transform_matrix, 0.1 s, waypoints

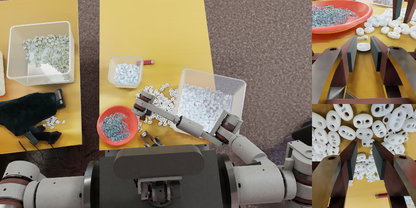R 390 31 18, 33 -11 -94, 34 94 1, 23. L 250 53 16, 77 50 -39, 54 -84 0, 21. Camera 4 3 1302, 30 -1 -95, -6 -100 -1
right matrix: -0.882 0.338 0.328 0.390 0.320 0.941 -0.108 0.031 -0.345 0.010 -0.938 0.018; gripper: 0.023
left matrix: 0.325 0.544 0.773 0.250 0.210 -0.839 0.502 0.053 0.922 -0.001 -0.387 0.016; gripper: 0.021

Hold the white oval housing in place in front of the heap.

right matrix: -0.884 0.345 0.315 0.390 0.325 0.939 -0.115 0.029 -0.336 0.000 -0.942 0.023; gripper: 0.022
left matrix: 0.330 0.542 0.773 0.250 0.208 -0.841 0.500 0.053 0.921 -0.005 -0.390 0.016; gripper: 0.015
